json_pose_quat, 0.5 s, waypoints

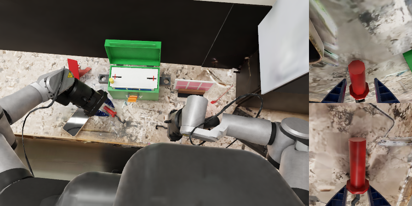R 254 -32 27, 1 18 -98, -100 -1 -2, 25. L 310 235 25, -14 -50 -85, 85 -51 16, 37. Camera 125 17 914, 26 2 -97, 8 -100 0
{"right": {"position": [0.254, -0.032, 0.027], "rotation": [0.069, -0.709, 0.699, 0.059], "gripper": 0.025}, "left": {"position": [0.310, 0.235, 0.025], "rotation": [0.195, 0.847, 0.457, -0.189], "gripper": 0.037}}

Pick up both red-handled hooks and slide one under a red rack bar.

{"right": {"position": [0.255, -0.029, 0.020], "rotation": [0.067, -0.708, 0.700, 0.062]}, "left": {"position": [0.307, 0.232, 0.017], "rotation": [0.194, 0.848, 0.456, -0.188], "gripper": 0.036}}
